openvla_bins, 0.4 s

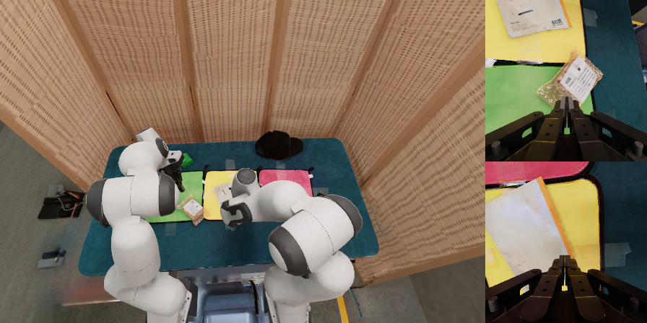R -22 188 1188, -11 41 90, -8 90 -42, 1. L -296 131 1207, 37 79 49, -5 54 -84, 1. Camera 1208, 2 -54 -84

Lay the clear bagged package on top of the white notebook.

84 142 118 138 98 80 0 120 134 131 125 81 103 1
